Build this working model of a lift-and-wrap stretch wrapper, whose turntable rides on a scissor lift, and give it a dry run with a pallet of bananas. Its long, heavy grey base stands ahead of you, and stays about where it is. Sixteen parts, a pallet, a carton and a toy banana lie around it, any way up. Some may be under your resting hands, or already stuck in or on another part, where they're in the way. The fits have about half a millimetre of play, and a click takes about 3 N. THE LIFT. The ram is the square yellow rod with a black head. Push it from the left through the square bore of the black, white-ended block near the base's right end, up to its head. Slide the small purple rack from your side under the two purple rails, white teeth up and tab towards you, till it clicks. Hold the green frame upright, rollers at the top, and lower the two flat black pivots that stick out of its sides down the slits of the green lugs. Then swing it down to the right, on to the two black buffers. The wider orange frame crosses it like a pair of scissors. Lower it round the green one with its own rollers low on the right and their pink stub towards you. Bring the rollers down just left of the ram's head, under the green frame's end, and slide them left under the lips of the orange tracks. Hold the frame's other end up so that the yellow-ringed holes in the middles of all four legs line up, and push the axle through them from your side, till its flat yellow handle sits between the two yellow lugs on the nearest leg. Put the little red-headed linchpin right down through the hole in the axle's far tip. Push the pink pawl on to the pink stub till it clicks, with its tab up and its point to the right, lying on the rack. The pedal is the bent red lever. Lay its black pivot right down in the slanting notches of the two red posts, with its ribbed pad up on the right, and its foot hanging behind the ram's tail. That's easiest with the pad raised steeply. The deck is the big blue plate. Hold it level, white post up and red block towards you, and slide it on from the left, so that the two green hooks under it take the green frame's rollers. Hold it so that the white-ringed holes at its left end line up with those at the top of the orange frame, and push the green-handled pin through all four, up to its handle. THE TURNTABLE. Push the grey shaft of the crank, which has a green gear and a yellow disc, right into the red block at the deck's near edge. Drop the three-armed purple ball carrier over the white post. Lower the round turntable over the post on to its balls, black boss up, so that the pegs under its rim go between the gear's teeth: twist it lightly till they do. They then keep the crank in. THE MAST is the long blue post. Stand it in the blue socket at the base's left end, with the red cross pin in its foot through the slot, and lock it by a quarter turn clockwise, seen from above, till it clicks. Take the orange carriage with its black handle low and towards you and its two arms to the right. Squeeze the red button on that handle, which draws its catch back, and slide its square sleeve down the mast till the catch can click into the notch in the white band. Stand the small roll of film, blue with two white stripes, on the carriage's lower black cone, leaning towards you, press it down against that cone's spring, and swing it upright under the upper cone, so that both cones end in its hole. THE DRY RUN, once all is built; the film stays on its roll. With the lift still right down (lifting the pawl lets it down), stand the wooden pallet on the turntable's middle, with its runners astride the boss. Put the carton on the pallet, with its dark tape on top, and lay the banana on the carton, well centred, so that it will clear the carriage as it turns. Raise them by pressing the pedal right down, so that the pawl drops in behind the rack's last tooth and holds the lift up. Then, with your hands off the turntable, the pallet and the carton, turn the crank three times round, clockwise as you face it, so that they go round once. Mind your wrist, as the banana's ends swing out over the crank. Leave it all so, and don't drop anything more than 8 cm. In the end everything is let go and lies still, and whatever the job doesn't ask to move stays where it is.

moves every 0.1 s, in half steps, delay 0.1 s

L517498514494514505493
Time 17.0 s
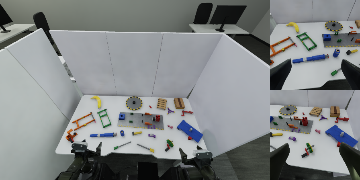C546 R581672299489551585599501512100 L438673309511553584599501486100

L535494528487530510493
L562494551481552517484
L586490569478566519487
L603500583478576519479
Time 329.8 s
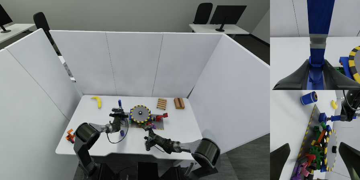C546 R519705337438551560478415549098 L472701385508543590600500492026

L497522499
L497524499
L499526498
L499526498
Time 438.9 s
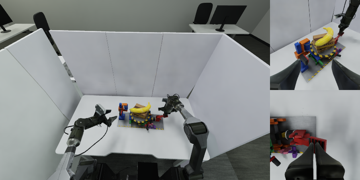C546 R567704375496600507600504493003 L466660350563548561570500428061

R537556490487502495500
R537560490487502495500
R537564490487502495500
R539568489486504493500
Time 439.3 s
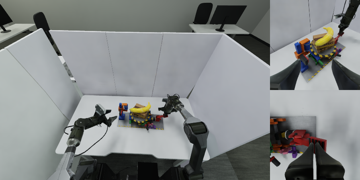C546 R567705375496600507600505493003 L466660350563548561570500428061

R539570489486504493500
R539576489488504492500
R537580490488502492500
R537584490489502494500
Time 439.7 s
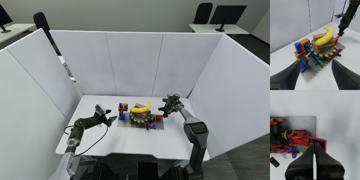C546 R567705375496600507600505492003 L466660350563548561570500428061

R535586491489502494500
R530580489489502494500
R521562488489500496500
R513538490492500497500
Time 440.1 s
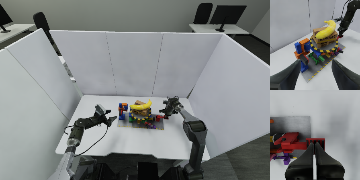C546 R571713375498600504600502491003 L466660350563548561570500428061

R511526491493500499500
R511526491493500499500
R511526491493500499500
R511526491493500499500
R511526491493500499500
R507520492495500498500
R505512496497500499500
R501506497
R500500500500500500500
R502496499
R503492501
R503486501
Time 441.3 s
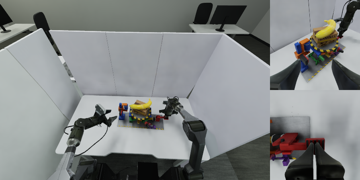C546 R571714375499600504600502491003 L466660350563548561570500428061

R503480501
R498462486
R494448472503498503500
R466448443518492516511
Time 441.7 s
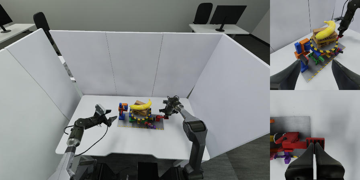C546 R571710375499600504600502491003 L466660350563548561570500428061

R437452423535486528511
R407468410555484539515
R389476409569484546510
R385484415580482541514
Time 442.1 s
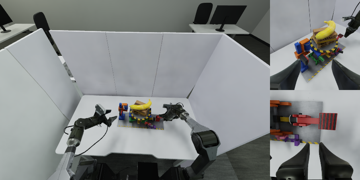C546 R562705359485597520599516500020 L466660350563548561570500428061

R392484426585482534510
R412482441590480519510
R433478453593482507505
R443470466592482496506
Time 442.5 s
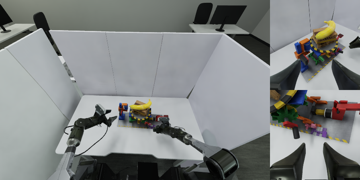C546 R544706344465577554594527523035 L466660350563548561570500428061

R440462474591478492500
R458458484575484491500
R481464491557492490500
R497476497534500493500
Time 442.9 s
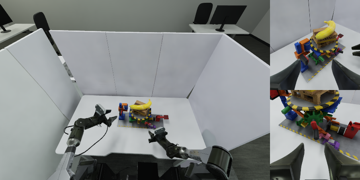C546 R534702338458549577590508544040 L466660350563548561570500428061

R505486502518502496500
R509494505507504497500
R511498504
R511500504
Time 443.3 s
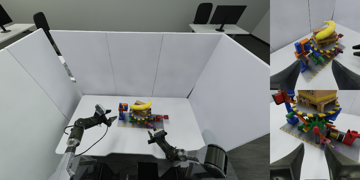C546 R533700337458542581589502545040 L466660350563548561570500428061

R508500503
R508498503
R505500502
hold
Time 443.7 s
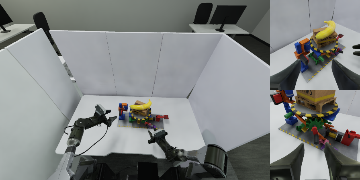C546 R534700337459541581590501544040 L466660350563548561570500428061

hold
hold
hold
R497520512
R492540526
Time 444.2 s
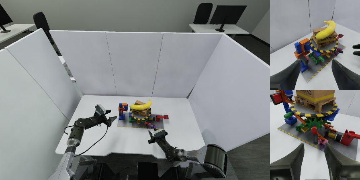C546 R534701338460542582590500544040 L466660350563548561570500428061

R487554534502500504500
R480550538502498505500
R479530531503498507500
R477516532503498507500
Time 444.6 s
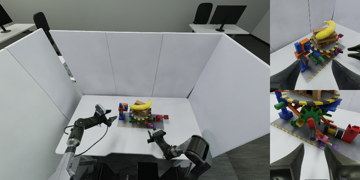C546 R533711343461543582590499543040 L466660350563548561570500428061

R477510532503498507500
R481506526502498505500
R480500524
R483496525
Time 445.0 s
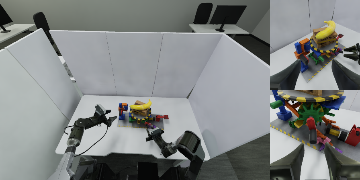C546 R532713346461542582590499544040 L466660350563548561570500428061

R483494525
R486496517
R487500515
R487502515
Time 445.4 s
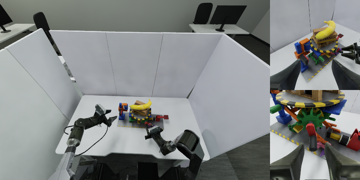C546 R530712349460540583590500543040 L466660350563548561570500428061

R486500517
R486500517
R488500512
R491502509
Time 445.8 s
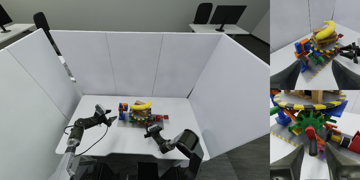C546 R529712352460540583590501543040 L466660350563548561570500428061

R493502503
R495500502498498501472
R495500502498498501472
R495500502498498501484
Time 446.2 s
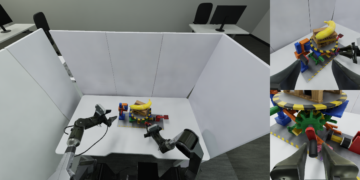C546 R529713352460540583590501543022 L466660350563548561570500428061

R495500502498498501495
R496498502500500500495
hold
R496498502500500500506
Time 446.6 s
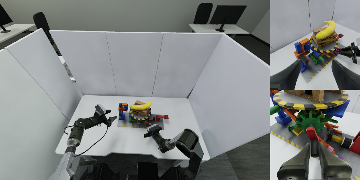C546 R528713352460540582590501544016 L466660350563548561570500428061

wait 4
R501498497
R502498495
R502498495501498502500
R500498496
R497500493
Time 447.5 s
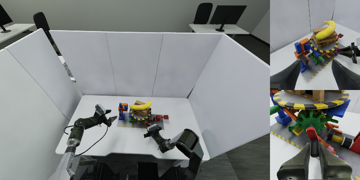C546 R528713352459541582590501544016 L466660350563548561570500428061

R491500491501496502500
R489498490
R484498489
R481496487
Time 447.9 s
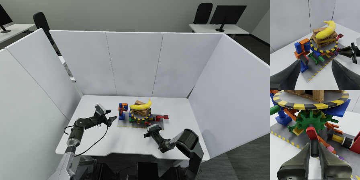C546 R528713352459541582590502544016 L466660350563548561570500428061

R479496487
R479492487
R479490487
R480488489504498500500
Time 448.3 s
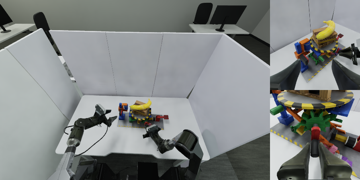C546 R525713351459541581590503544016 L466660350563548561570500428061

R483486490
R483482490
R483480490
R484476489
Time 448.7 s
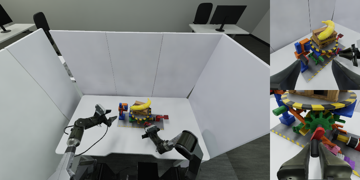C546 R524712350459541582590502543016 L466660350563548561570500428061

R485476491505498502500
R488474492505500502500
R491472495505500502500
R492470497505500502500
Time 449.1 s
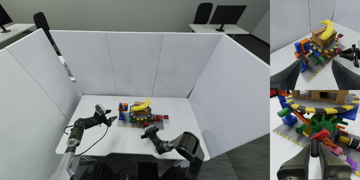C546 R522710349459541581590502544016 L466660350563548561570500428061

R495470498505500502500
R497470499507502501500
R500470500507502501500
R503468501505502502500
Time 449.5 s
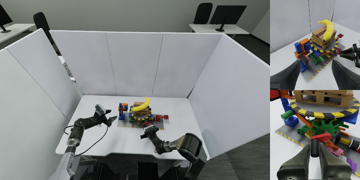C546 R521708348459542581590501544016 L466660350563548561570500428061

R503468503505502502500
R509470505505504502500
R510470507505504502500
R511470506505504502500
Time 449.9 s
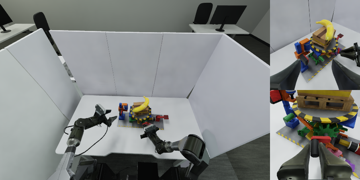C546 R521706348459542581589501545016 L466660350563548561570500428061

R512472508505504502500
R515474509503504503500
R517476510503504503500
R520478511503504503500
